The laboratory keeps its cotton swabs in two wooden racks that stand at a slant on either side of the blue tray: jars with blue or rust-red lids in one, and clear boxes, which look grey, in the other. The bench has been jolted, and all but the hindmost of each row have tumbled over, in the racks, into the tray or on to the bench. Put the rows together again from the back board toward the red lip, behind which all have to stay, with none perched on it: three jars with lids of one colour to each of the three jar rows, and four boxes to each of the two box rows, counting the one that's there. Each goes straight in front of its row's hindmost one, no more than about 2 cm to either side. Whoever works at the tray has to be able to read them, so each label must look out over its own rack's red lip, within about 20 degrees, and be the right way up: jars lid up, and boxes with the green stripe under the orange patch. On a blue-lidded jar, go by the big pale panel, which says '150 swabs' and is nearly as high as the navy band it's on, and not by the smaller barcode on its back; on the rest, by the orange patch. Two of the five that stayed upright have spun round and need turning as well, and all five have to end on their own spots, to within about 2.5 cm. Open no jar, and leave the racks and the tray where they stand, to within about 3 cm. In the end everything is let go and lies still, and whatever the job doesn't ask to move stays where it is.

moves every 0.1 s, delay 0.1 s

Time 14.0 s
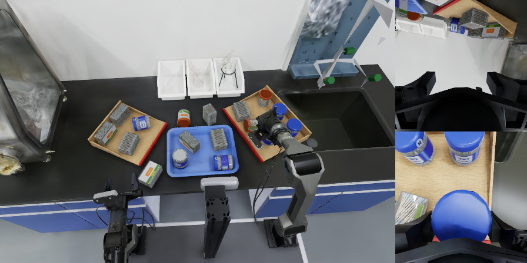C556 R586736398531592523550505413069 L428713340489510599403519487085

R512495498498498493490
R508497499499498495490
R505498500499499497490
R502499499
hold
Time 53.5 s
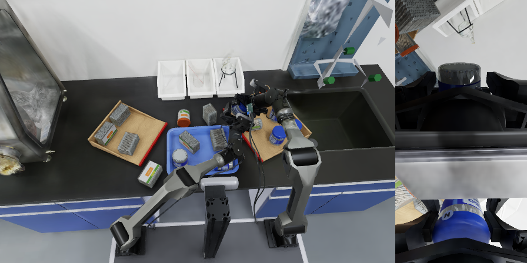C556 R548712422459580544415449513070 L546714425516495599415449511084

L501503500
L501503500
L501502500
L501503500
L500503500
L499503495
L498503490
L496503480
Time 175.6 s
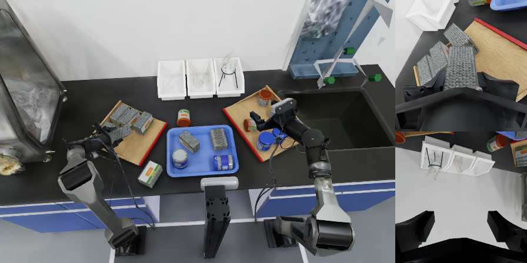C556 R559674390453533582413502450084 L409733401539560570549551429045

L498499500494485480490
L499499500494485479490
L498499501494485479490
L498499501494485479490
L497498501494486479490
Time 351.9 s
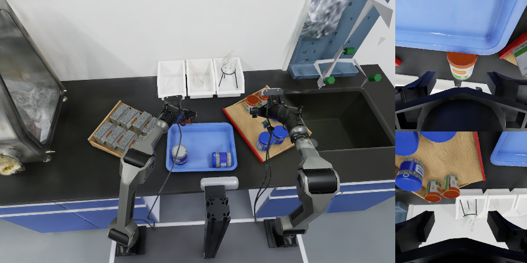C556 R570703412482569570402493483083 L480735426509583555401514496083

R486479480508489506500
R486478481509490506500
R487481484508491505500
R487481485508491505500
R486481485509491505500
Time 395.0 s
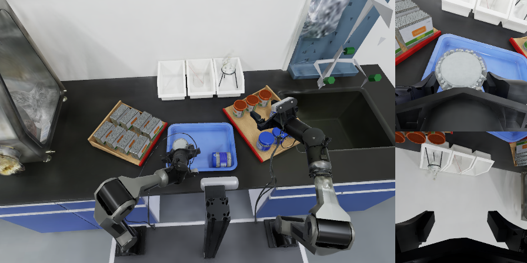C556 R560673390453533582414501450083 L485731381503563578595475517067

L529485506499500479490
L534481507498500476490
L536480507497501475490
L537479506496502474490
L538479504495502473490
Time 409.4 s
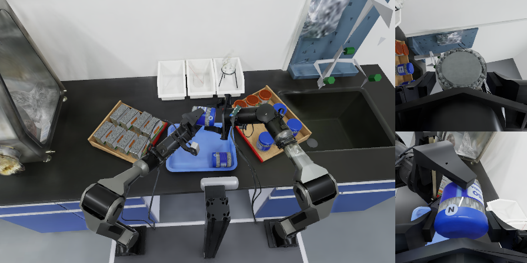C556 R508678384419548532513460591070 L507676384574481565493403478084

hold
L493503494
L486505488
L476508480
L470507475
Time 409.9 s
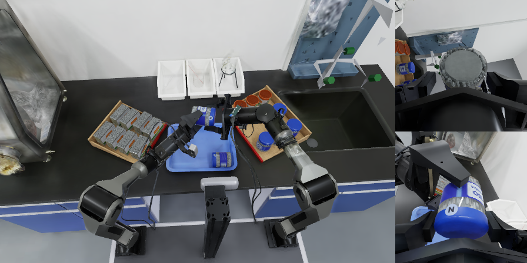C556 R508678384419548532512460591070 L503677381574481565494403479084

L476505480
L475511485496498501500
L471519489493496502500
L471522492491495502500
R505508505502500496490 L477529506486492503500
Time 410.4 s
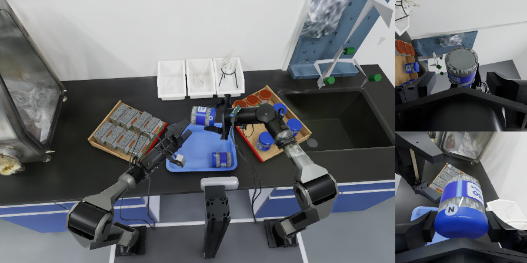C556 R508678384418548532512460591070 L491680373571483568495402480084

R510516510504500492490 L482534518482489504500
R516525517507499486490 L483541525478486505500
R521532522508499482490 L482544528476484505500
R525534524509498480490 L483543526475485504500
R528532525510498480490 L487542523476487504500
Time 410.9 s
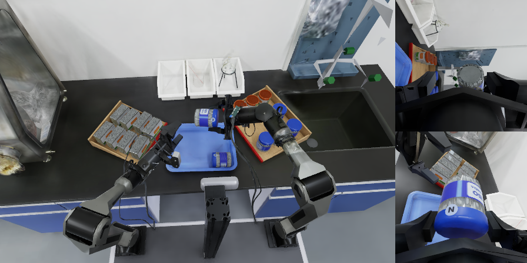C556 R513687389425557534504453588070 L484691380560502580502400501084

R522522519509498485490 L493533516482491502500
R523520519509497484490 L494534513482492502500
R525522521510497482490 L494535512481492502500
R522517518508498485490 L496530509484494503500
R525519519508497484490 L496532507482493503500
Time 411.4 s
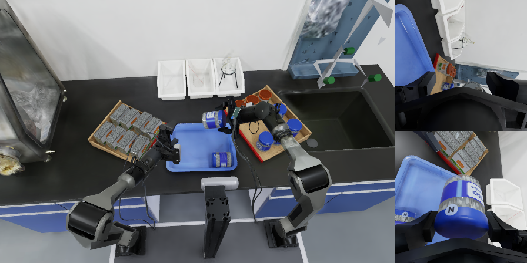C556 R522699396438570536485445582070 L478705386547526585502404528084

R529520522510497482490 L497535507480493503500
R525515518509497485490 L498530505483494502500
R528516519509496483490 L498532503482494502500
R531517521509495481490 L499535501480494502500
R526512518508497484490 L500529500483495502500
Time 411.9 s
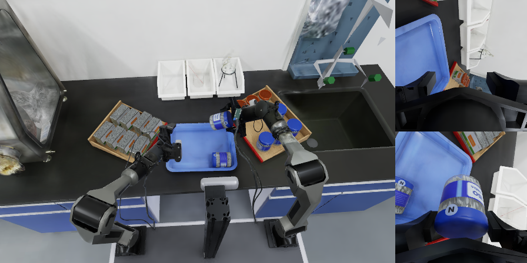C556 R530707402448577537470443576070 L476714388539543582500411546084

R530513519508496483490 L501530498482495502500
R533514521509494481490 L502533497480495503500
R528509518509495484490 L502527497483496503500
R532511519508495482490 L503529494481497503500
R535511521509494480490 L505530492479497503500
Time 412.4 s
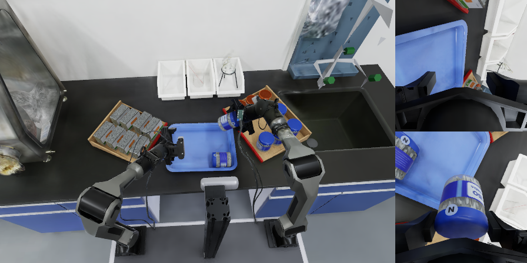C556 R540716408462584538452446569070 L476725388531561573494425566084

R530507518508495483490 L504525492483499503500
R534507518508494482490 L508526489480500502500
R537507520508492480490 L511528487478499502500
R531503518508494483490 L508523488482501503500
R534504519508493481490 L511523484480500502500
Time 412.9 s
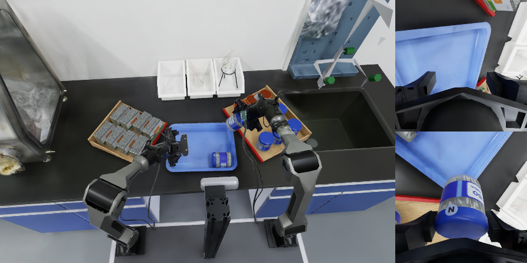C556 R550723414475588539435455561070 L479733386529577557489443581084

R538504520508492479490 L516523482477500501500
R532500517508494482490 L513519484481500501500
R536500518507493480490 L516518481479501501500
R540500521507491478490 L521518479476501500500
R546500523507489475490 L530516476472502498500
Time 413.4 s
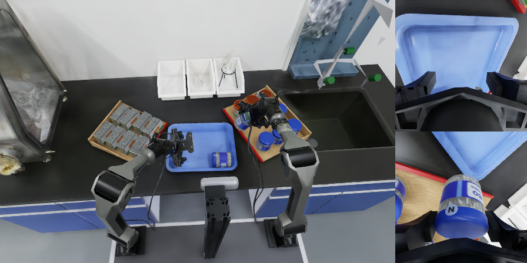C556 R560728419488591540421466551070 L486738385531586540486463592084

R551501523507488473490 L535513473470503497500
R549498522506488474490 L538507473470505496500
R546495522506488474490 L540503473471507496500
R536490518506491480490 L529501475477507497500
R530487515506493483490 L527497475480508497500
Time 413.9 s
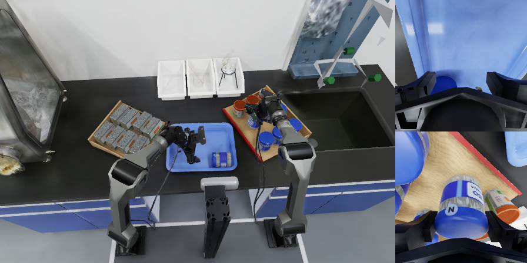C556 R575734426505591541408488538070 L502741383540591513486492599084

R526485514506494485490 L526494476481508497500
R525485513506495486490 L526492476482508496500
R523484512506495487490 L522492475483508497500
R519483509506496489490 L517492475485508498500
R515482508507497491490 L513492476487508498500
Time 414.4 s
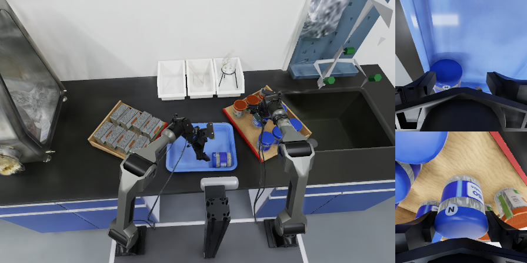C556 R580736428510591541406495533070 L512740383546589500490505599084

R513481507507498492490 L510491476488507499500
R512481507506499492490 L509491477489507499500
R512482505506499493490 L508490476489507499500
R512482505506499493490 L507490476489507499500
R510483505505499494490 L507490476490507499500
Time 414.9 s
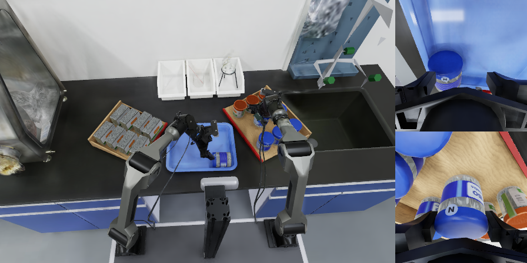C556 R581735429512589543405498531070 L516740384549587495493509599084

R507487503504499495490 L506490476490507499500
R505492501502500497490 L503491475491506500500
R502496501 L501491475491506500500
L499491475492506500500
L499491476492506500500
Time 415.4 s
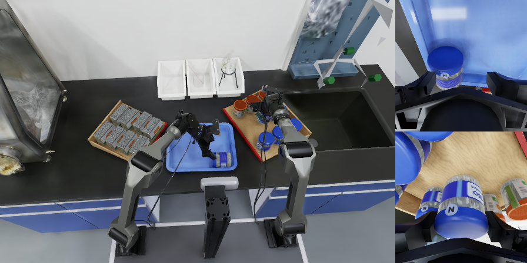C556 R583731431516587547405501530070 L519739384550586493494511599084

L499491476492506500500
L498491476492506501500
L498492478493505501500
L498493483495504501500
L498494489496503500500
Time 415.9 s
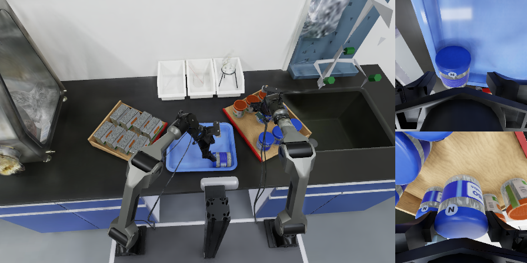C556 R583731431516587547405501530070 L519738380550586488497516599084

L498497493497502500500
L499500496
hold
hold
hold
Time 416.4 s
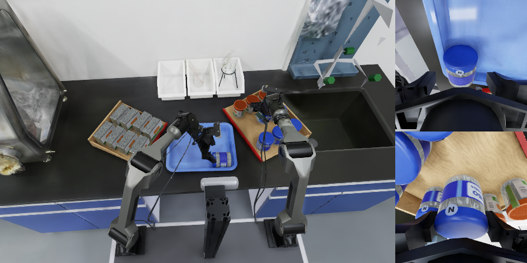C556 R583731431516587547405501530070 L519737378550585484499519598084

R502509500 L503507499
R503517501500501500490 L507514498
R504522502 L510521497
R504526502500502500490 L513526497
R506524502 L513527497
R507521502 L512526498
R507517502 L510523498
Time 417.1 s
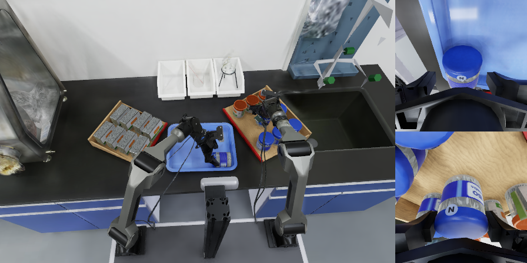C556 R584739432516587547405501532070 L523743376550585483500519598084

R506514501 L509521499
R505510500 L507517499
R504507500 L505515500
R504505499 L503512500
R504505499 L502510500
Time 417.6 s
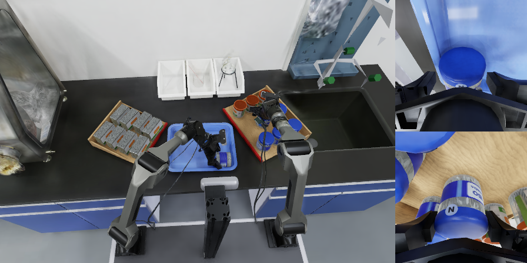C556 R585741432517586547405501532070 L525748375550585483500519598084

R504504499500501501514 L501509500
R504504499499501501512 L501508500
R503504499499501500507 L501508500
R501504499 L501508501
R498496494 L501507500500499501470
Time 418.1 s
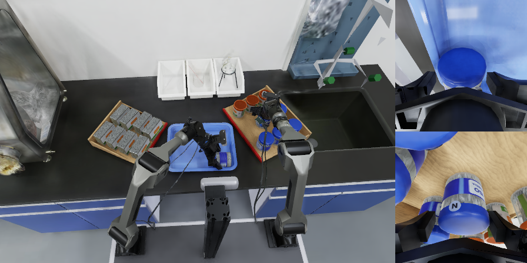C556 R586741432517586548405501532080 L526748375550585484500519598084

R497488490 L500504500500499501470
R493475483500499501500 L500502500500500501483
R490465479500497501500 L500501500500500500487
R490471483500497501500 L500501500500500500487
R487472484500494502500 L500501500500500500487
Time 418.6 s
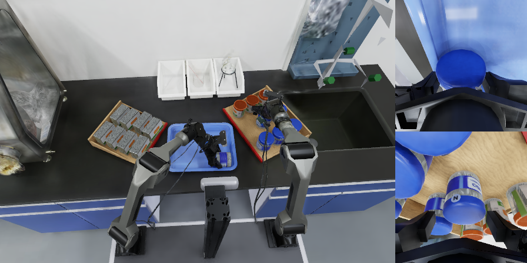C556 R585732428516586549405499532080 L526750375550585484499519598068

R484471482501491504500
R482469481501489505500
R479464478504485506500 L500491500
R477462476505482507500 L500481500
R475464473507479507500 L500472499498496500490
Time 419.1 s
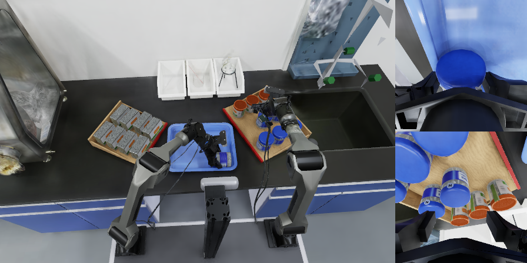C556 R579719421504584554402493519080 L526749375550585484499519598068

R473465474509478507500 L501463500495492500490
R473467476510479506500 L502466500492487499490
R474467479512481506500 L502472501490484498490
R480477487510487505500 L501480502493487498490
R482476489511488505500 L502483502491486498490
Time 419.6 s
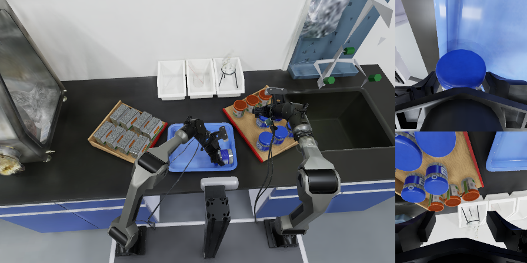C556 R571704410482576562402486489080 L527743375551584483485528595068

R481473489513488505500 L502484502490484498490
R484478493511490505500 L502485502491486497490
R484474493513490505500 L502485503490485497490
R484471492514490505500 L501485505489483497490
R486477494512492505500 L501485506491485497490
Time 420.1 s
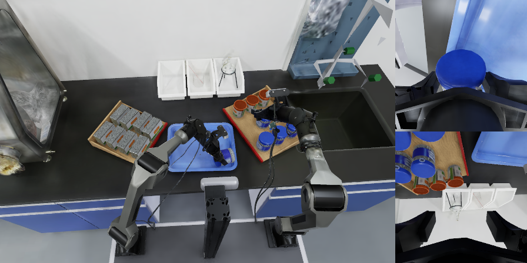C556 R567692403470565570405487471080 L528742374554582482469540586068

R486474493513492504500 L501486506491484497490
R486474492514492505500 L501486506490484497490
R488478494512493505500 L501486506492486497490
R488481493512494505500 L501485507492486497490
R490486493510495505500 L501486507492487497490
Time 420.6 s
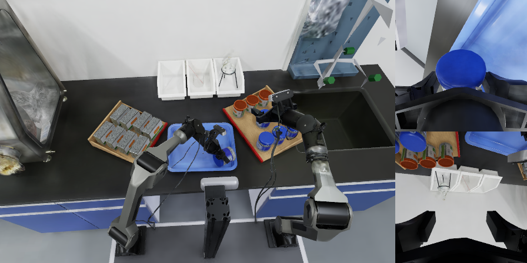C556 R563680397460549578410496457080 L529742374558579482453552571068

R490488494509496505500 L501485507492487497490
R491490496507496506500 L500486506493489497490
R493495501504498506500 L500487505496492497490
R494498502503498507500 L500487505496492497490
R494500502502498507500 L500487506496492497490
